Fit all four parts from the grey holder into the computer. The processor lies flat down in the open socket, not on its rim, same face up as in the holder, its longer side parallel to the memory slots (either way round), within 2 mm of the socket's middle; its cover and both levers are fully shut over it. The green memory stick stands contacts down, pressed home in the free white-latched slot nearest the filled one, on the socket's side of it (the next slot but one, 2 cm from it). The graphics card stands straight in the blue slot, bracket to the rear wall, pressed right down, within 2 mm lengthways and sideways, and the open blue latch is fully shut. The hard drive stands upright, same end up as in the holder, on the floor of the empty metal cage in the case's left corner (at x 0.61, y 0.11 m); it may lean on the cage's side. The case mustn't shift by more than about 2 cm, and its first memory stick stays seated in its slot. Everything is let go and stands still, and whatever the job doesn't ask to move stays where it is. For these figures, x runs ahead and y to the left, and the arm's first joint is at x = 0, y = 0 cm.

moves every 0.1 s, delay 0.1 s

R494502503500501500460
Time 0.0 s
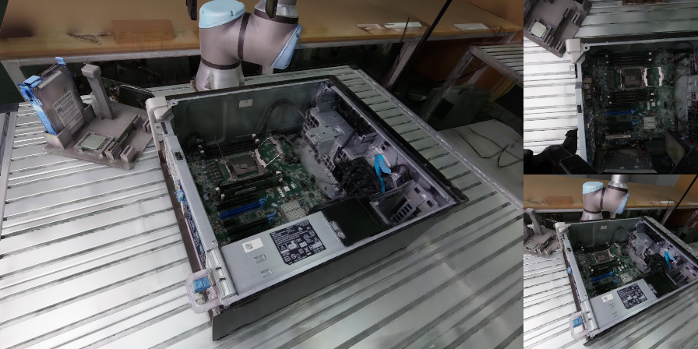C549 R495539337499600504593499536090

R488505505500502500460
R471512513500504500460
R456518519499507500490
R438526528499510500469
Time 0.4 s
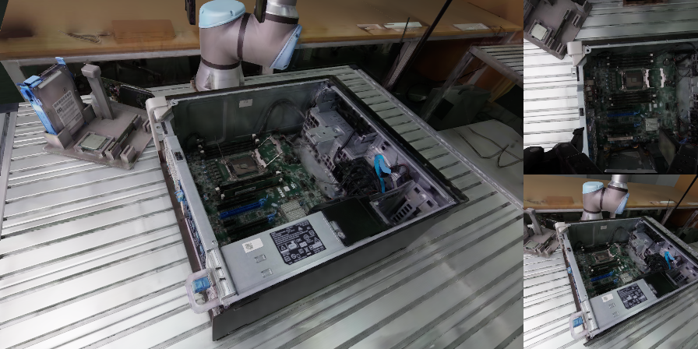C549 R492540338499600504594499535071

R425531534499512500484
R416535538499513500500
R411537541499514500500
R409538542499514500500
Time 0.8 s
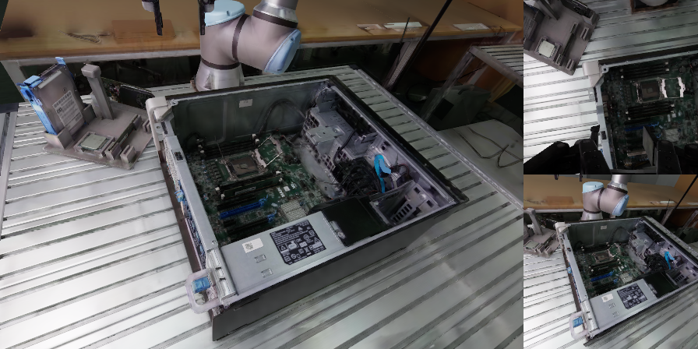C549 R475547345500600504597499526048

R407539543498515500500
R407539544498515500500
R407539544498515500500
R407539544499515500500
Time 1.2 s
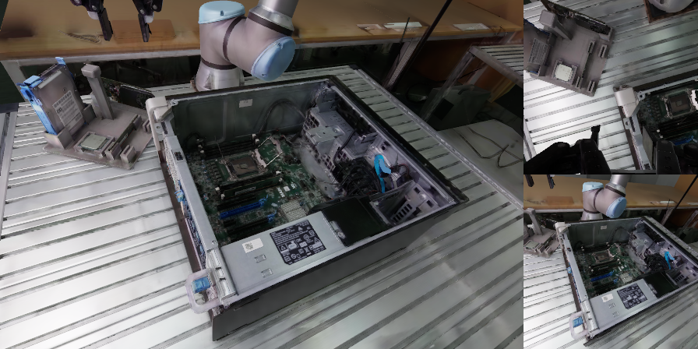C549 R453556356500600502599499514048

R407539544499515500500
R407540544499515500500
R406540544499515500500
R408538543499514500500
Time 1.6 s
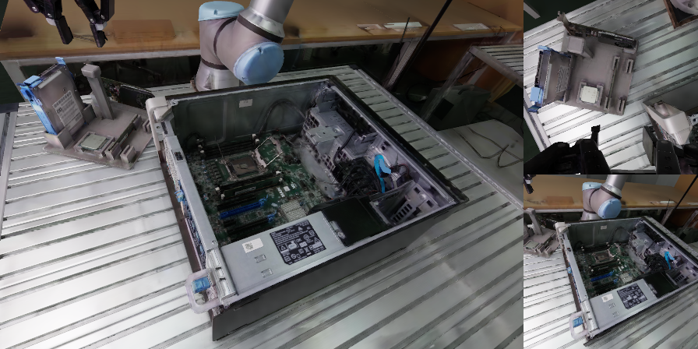C549 R430566366500600501600500502048

R410536542499514500500
R421534537499512500500
R432532532499511500500
R452531523499508500500
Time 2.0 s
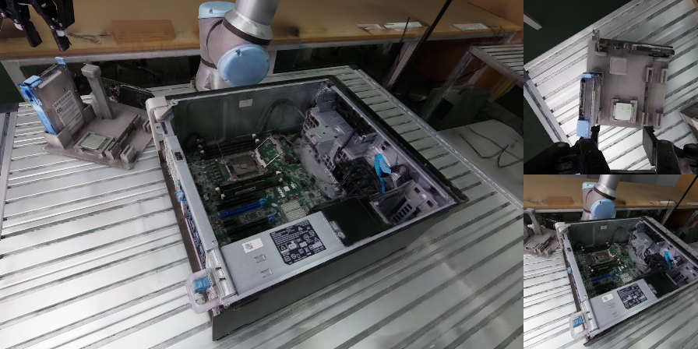C549 R409574376500600500599500490048

R470529515499505500500
R484522508
R492515504
R497508502
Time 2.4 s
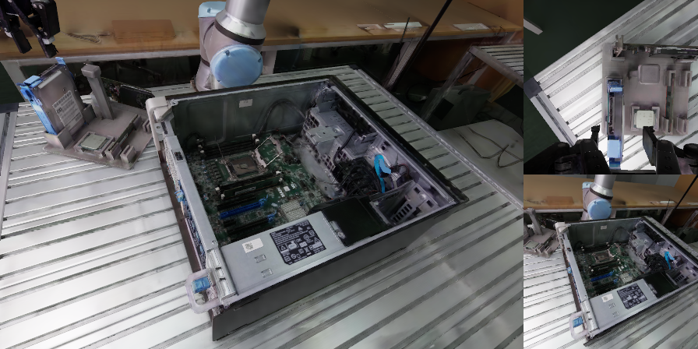C549 R400581380500600500599500485048

R499504501
R499502500
hold
hold
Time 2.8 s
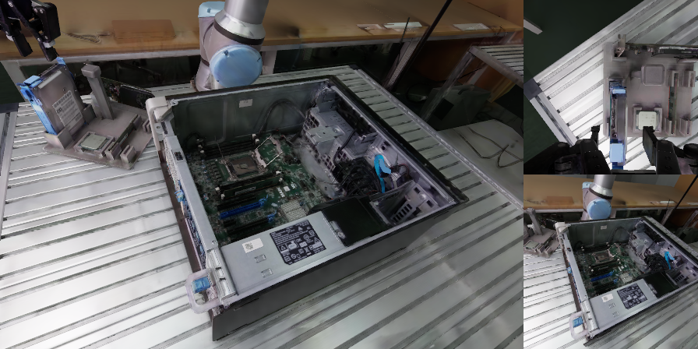C549 R399582381500600500599500484048

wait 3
R500505500
R501510500
R501521500500499500500
R501530500
R501531500
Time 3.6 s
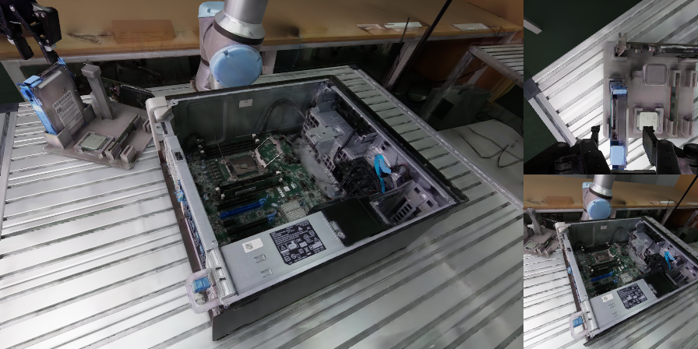C549 R399585380500600499599500485048

R501530500
R501524500
R500520500
R500513500
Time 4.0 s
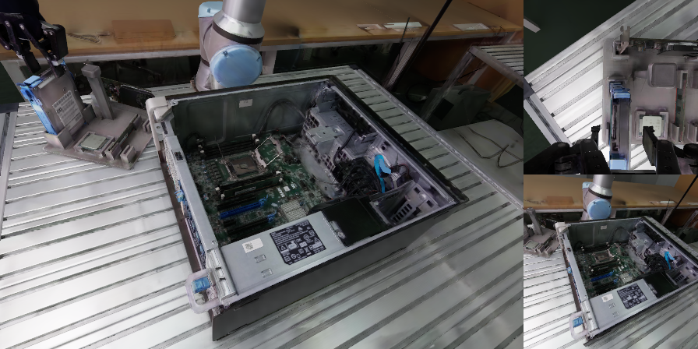C549 R399592380500600499599500485048

R500508500
R500505500
R501503500
hold
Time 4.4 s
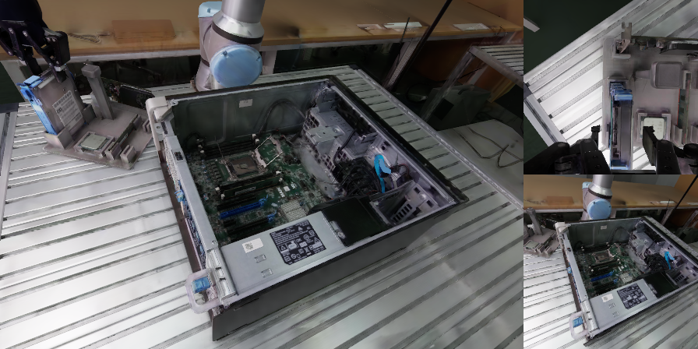C549 R399594380500600499599500485048

hold
hold
hold
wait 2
R499499500500500500460
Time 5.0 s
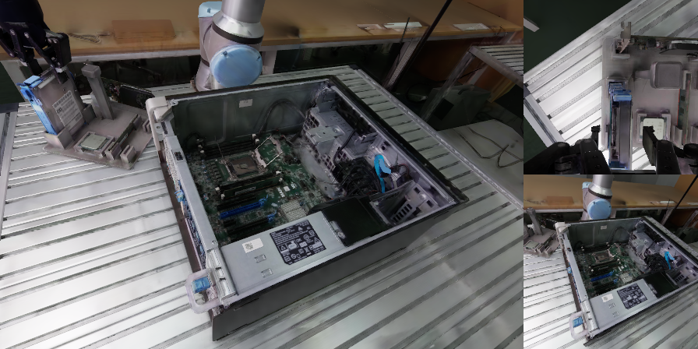C549 R399595380500600499599499485048

R499499500500500500460
R499499500500500500460
hold
R500499500500500501463
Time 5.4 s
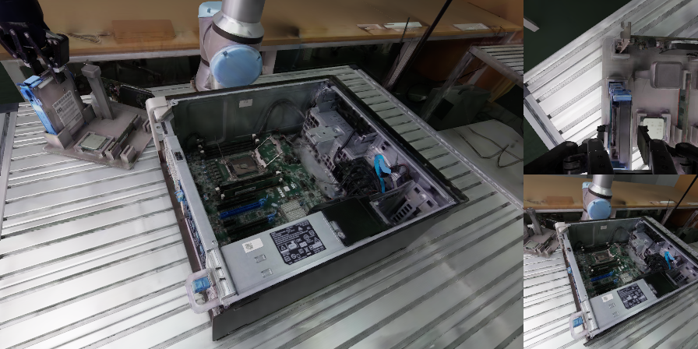C549 R399595380501600499599499485031

R500500500500500501475
R500500500500500501475
R500500500500500500475
hold
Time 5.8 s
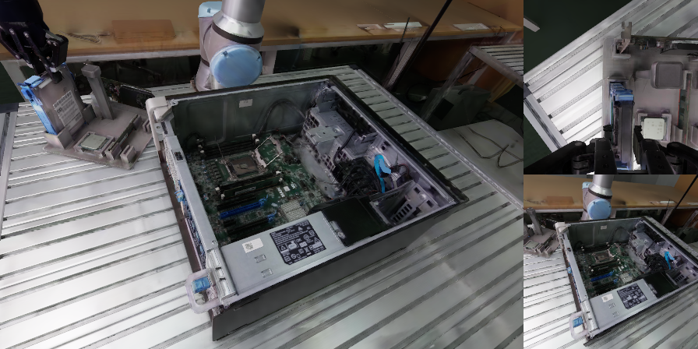C549 R399595380500600499599500485025

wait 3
R500494500
R500487500
R499474500
R499462500
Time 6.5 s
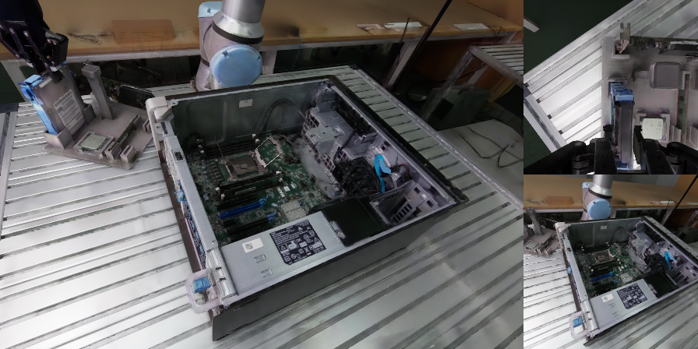C549 R399594381501600500599499485025

R500442500
R500425500
R499410500
R498399500
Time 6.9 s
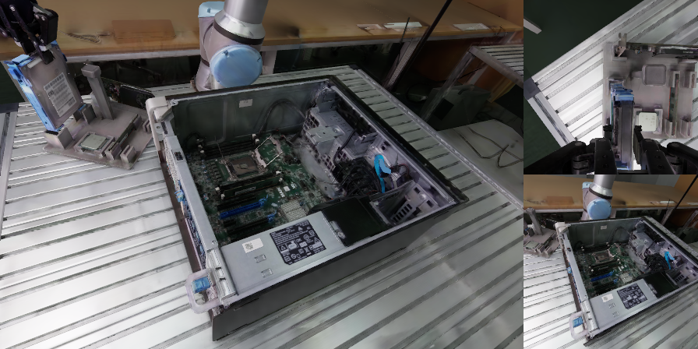C549 R399581380501600500599499485025

R501392500
R504388499
R519390494500502501490
R533393489500504501490
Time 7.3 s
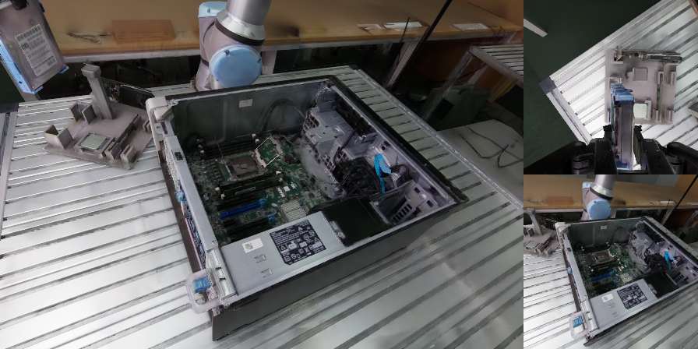C549 R399556380501600500599499485025

R556410480500508501490
R575425474500510501490
R590450469500512500490
R599470466500514500490
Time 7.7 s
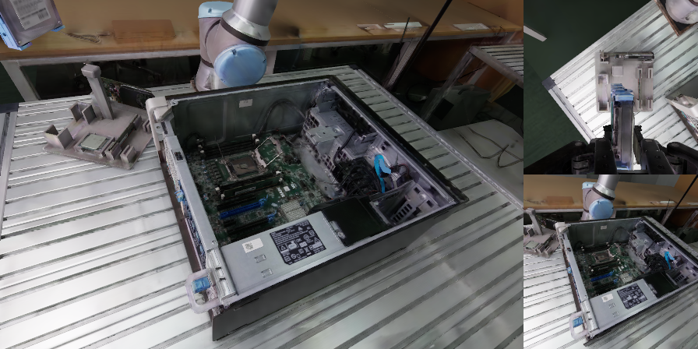C549 R410534376500600500598500480025

R603486465500515500490
R605495464500515500490
R606500464500515500490
R606501464501515500490
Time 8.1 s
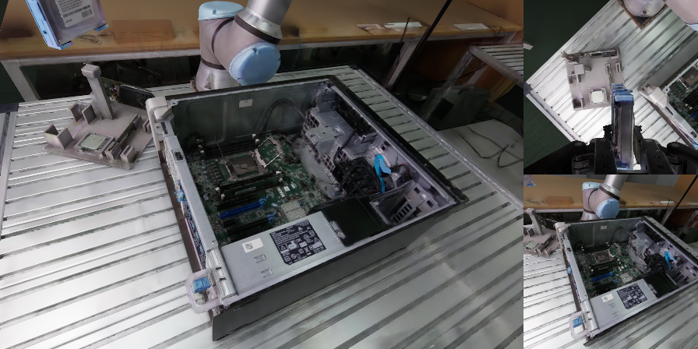C549 R435528367500600499595500468024

R606501464501515500490
R606501465501515500490
R606501465500515501490
R605501464500515501490
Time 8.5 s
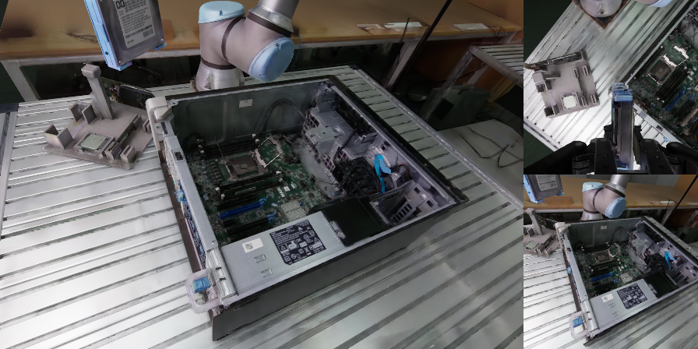C549 R460528358500600500590500457024

R605500463500515501490
R605499463500515501490
R606500463500515500490
R607501463500515500490
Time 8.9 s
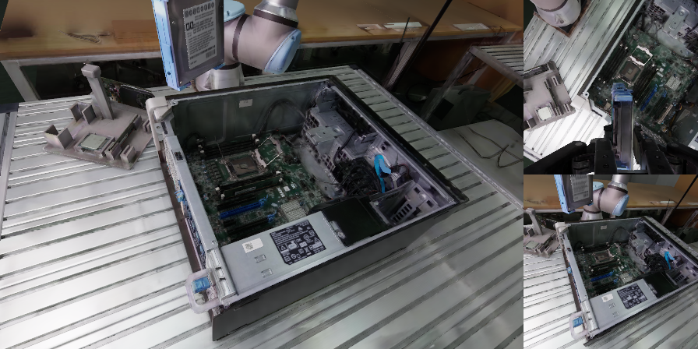C549 R485528349500600500584501445024

R607505463500516500490
R607509462500516500490
R606514462500517500490
R606518463499517500490
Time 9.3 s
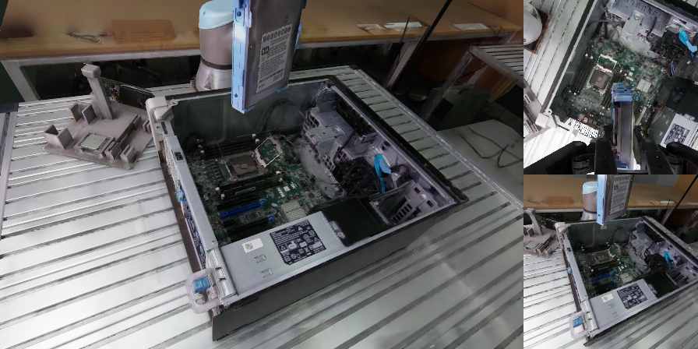C549 R511529339500600501576501435024

R605523463499518501490
R604527464499518501490
R602533464500519501490
R601537465500520500490
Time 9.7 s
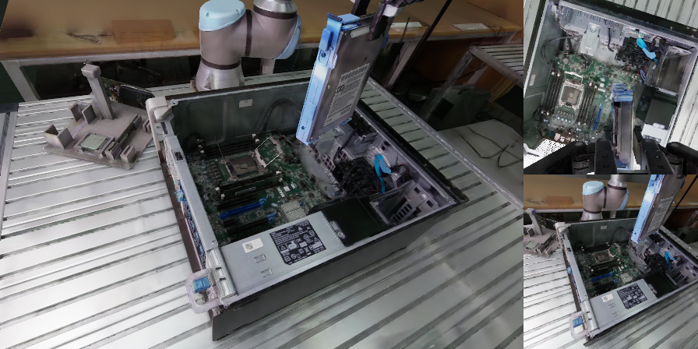C549 R536534330499600500565501424024

R597538466500520500490
R593538467500519500490
R582535471500517500490
R572533475500515500490
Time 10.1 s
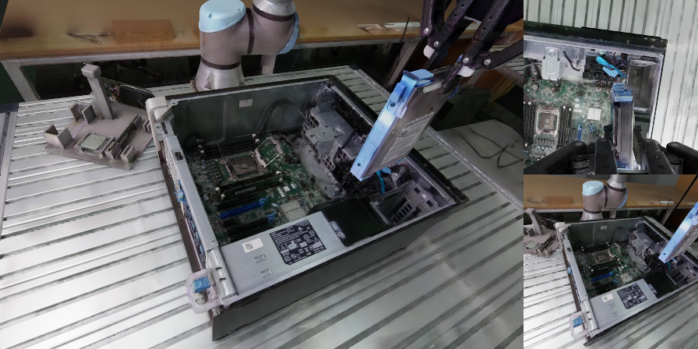C549 R559543322499600501552501415024

R550530483500510500490
R532529489500506500490
R518522494500503500490
R509515497
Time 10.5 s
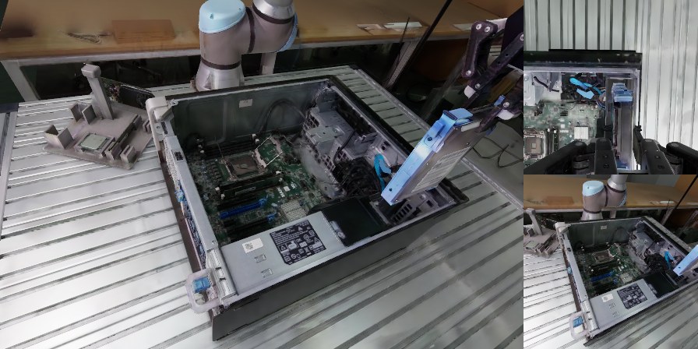C549 R572550317499600501544501410024

R505510499
R502505499
R501503499
hold
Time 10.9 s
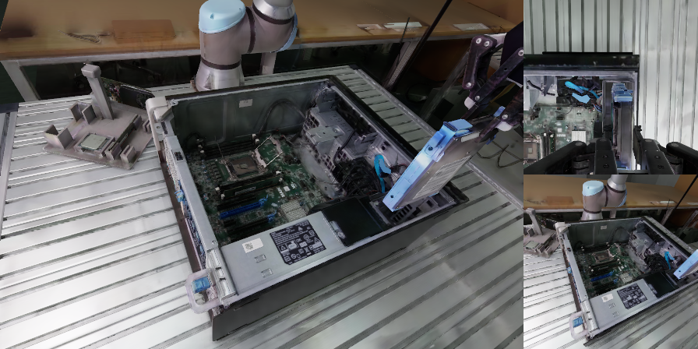C549 R574553316499600501543501410024

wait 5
R500500499500500501490
hold
hold
hold
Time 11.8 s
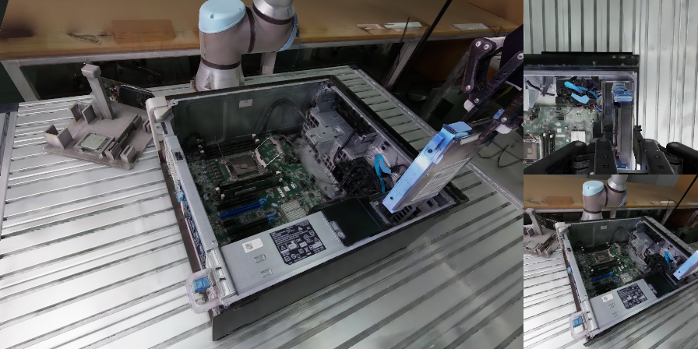C549 R574554316499600501543501410024

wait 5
R500503500
R499506500
R500509500
R500513500
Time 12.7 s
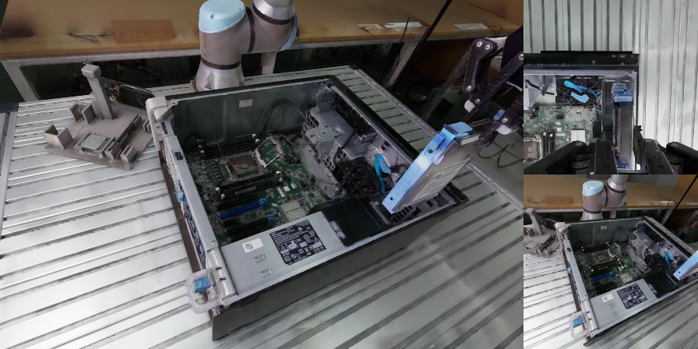C549 R574554316498600501543502410024

R500514500
R500515500
R500522500
R499528500
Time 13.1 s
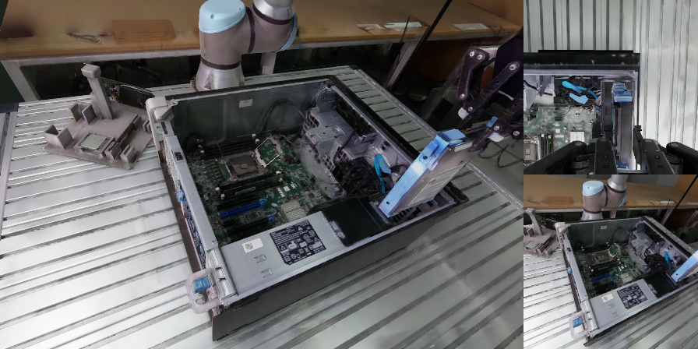C549 R574557316498600501543501410024

R499543500
R499555500
R500566500
R500573500
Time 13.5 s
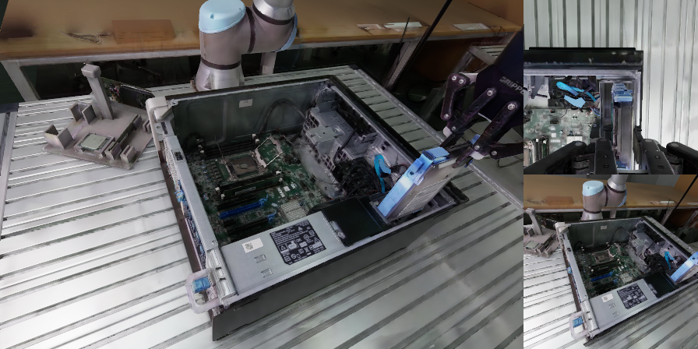C549 R574566316498600501543501410024

R500570500
R499566501
R499553501
R499542501
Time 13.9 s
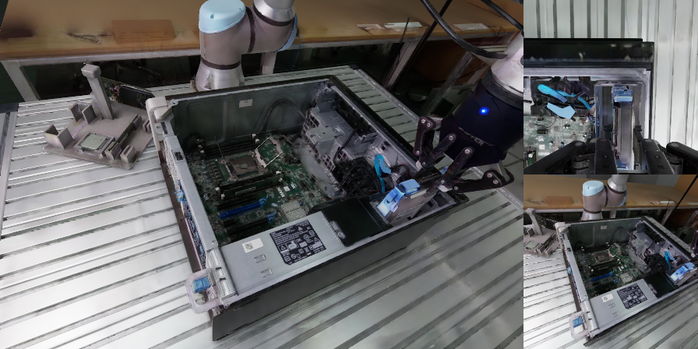C549 R574582316498600501543501410024

R499531501
R500523500
R500515500
R500510500
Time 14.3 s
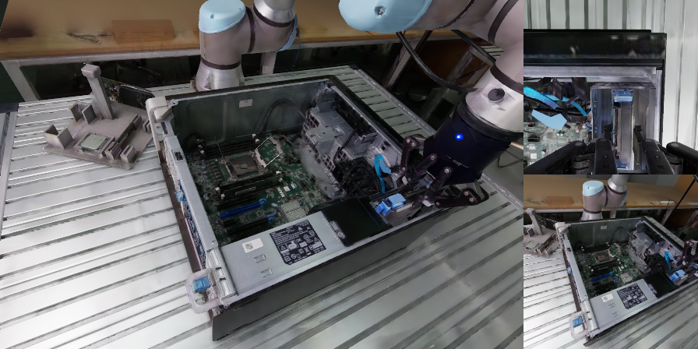C549 R574591316498600501543501410024

R500506500
R500503501
R500502501
hold
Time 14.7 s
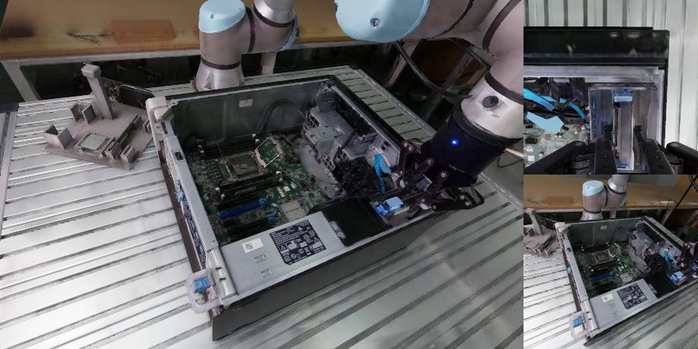C549 R574592316498600501543501410024

hold
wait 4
R500500500500500500514
R500500500500500500508
R500500500500500500508
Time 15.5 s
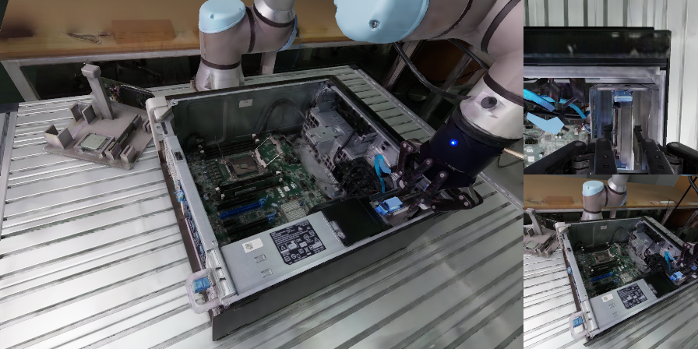C549 R574593316498600501543502410024

R500500500500500500508
R500500500500500500508
hold
hold
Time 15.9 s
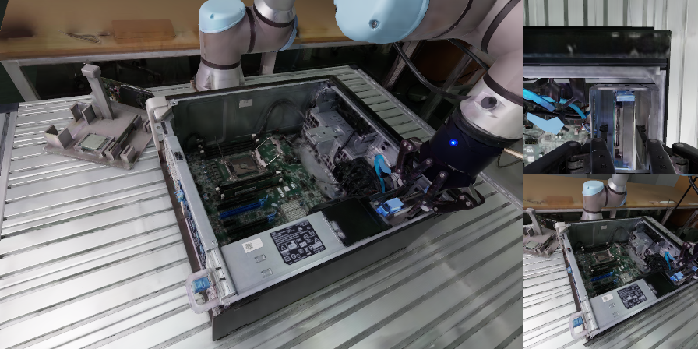C549 R574593316498600501543502410032

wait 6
R499493500
R499486500
R501472499
R503459498
R496458501
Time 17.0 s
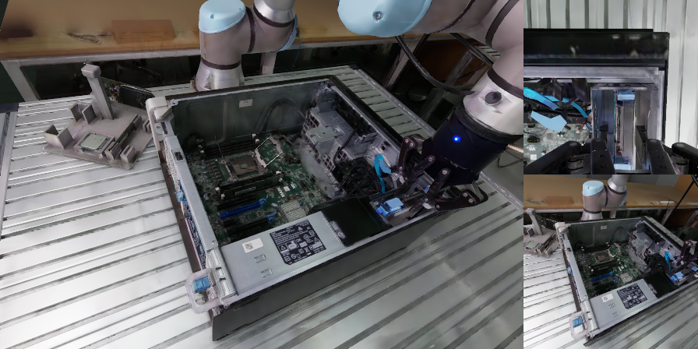C549 R574590316498600501543502410032

R489461504
R472471512
R456479517
R435486526
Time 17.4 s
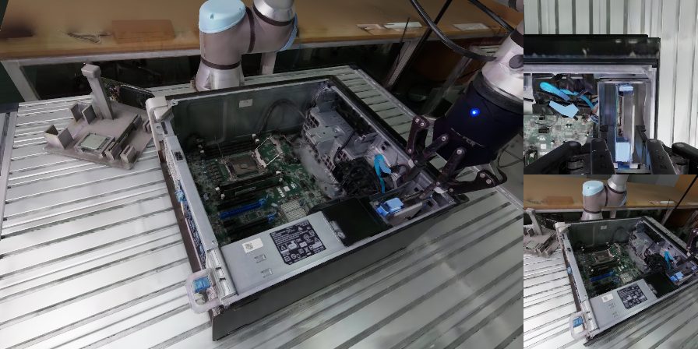C549 R571581317498600501543502410032

R420491533
R408493538
R402495541
R399503542499501499500
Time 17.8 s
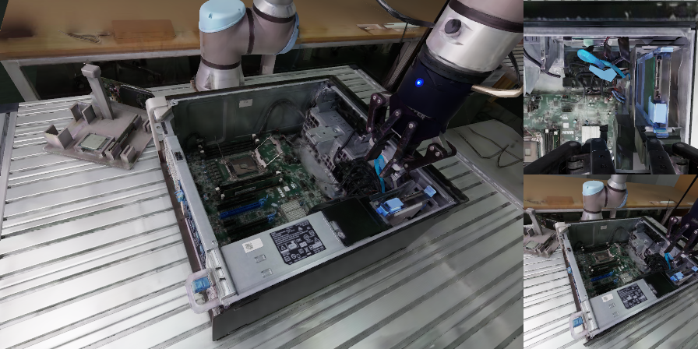C549 R554578324498600501543502410032

R398510543
R400525542
R403537542
R411549538
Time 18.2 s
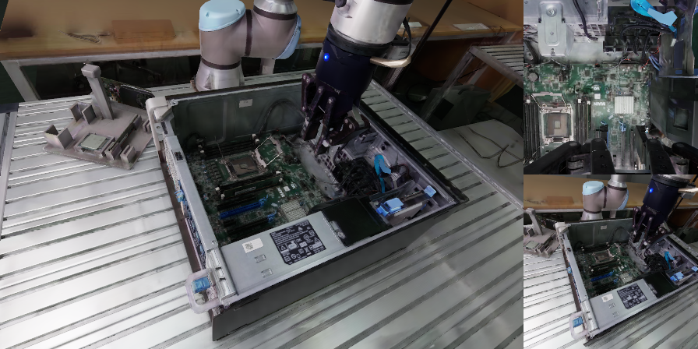C549 R529581334499600501542501409032

R418557536
R433559530
R445558525
R464549517
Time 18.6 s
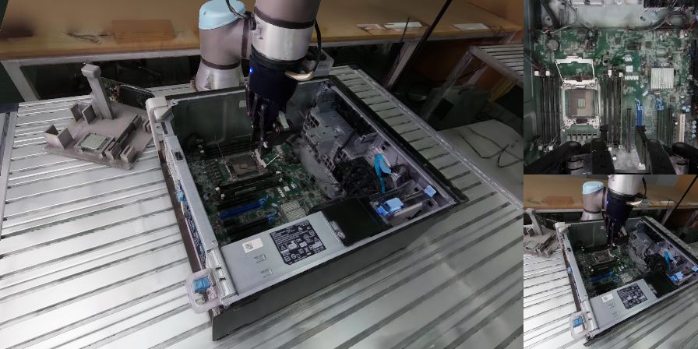C549 R509593343499600500542501409032

R479540510
R489527505
R495517502
R498509501
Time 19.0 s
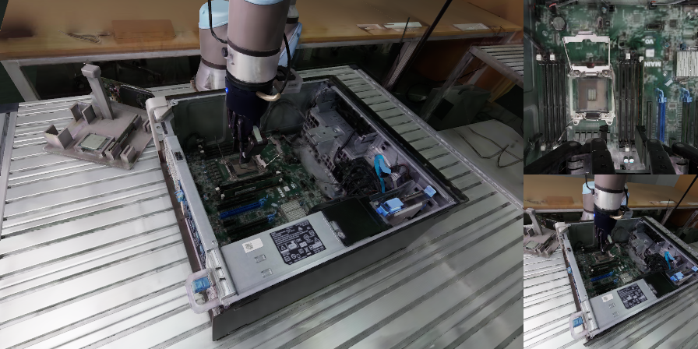C549 R502604346499600500542501409032

R499504500
R500502500
hold
hold
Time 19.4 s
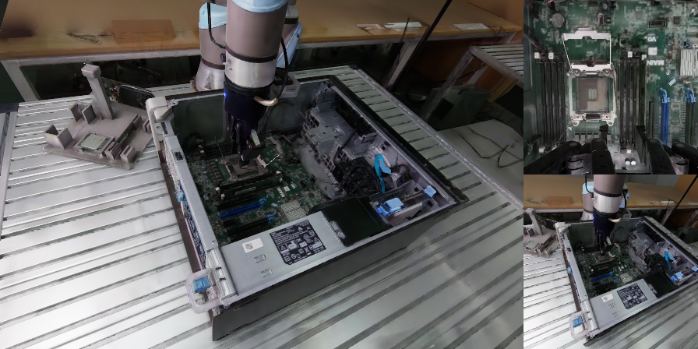C549 R502605346499600500542501409032

hold
hold
R500504500500500500468
R500509500500500500468
R499516500500500500468
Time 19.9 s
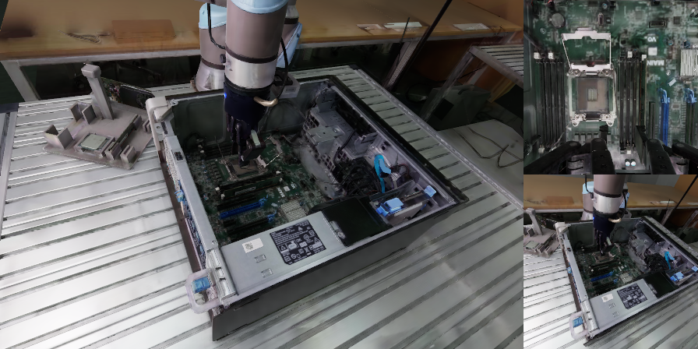C549 R502606346499600500542501409032

R499521500
R499527500500500500479
R500532500500500500494
R500535500
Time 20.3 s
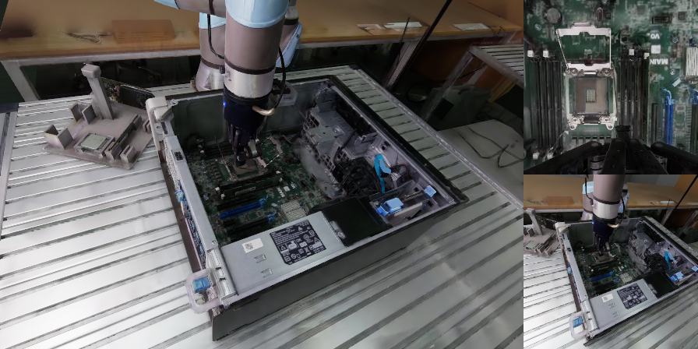C549 R502610346499600500542501409000

R500536500
R500530501
R500524501
R500518501
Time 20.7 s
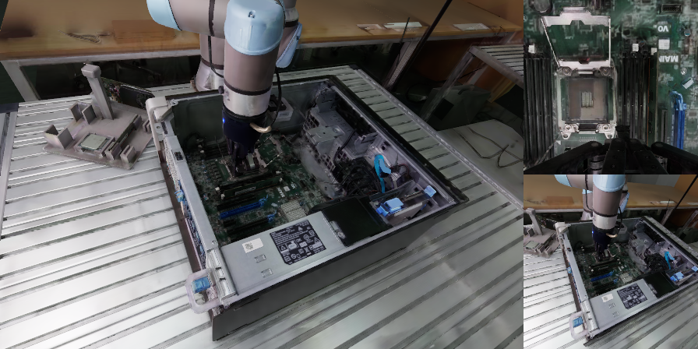C549 R502618346499600500542501409000

R500515500
R500510500
R500506500
R500504500
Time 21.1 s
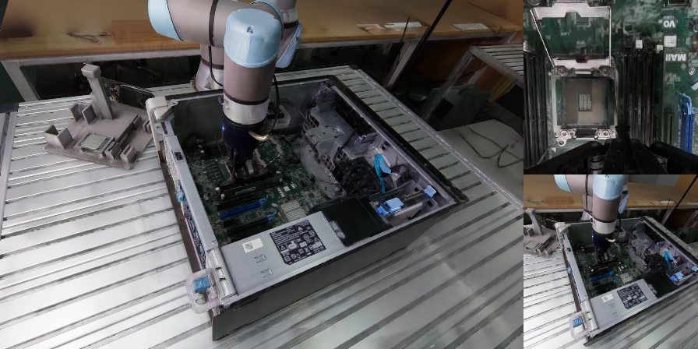C549 R502622346499600500542500409000

hold
hold
hold
hold
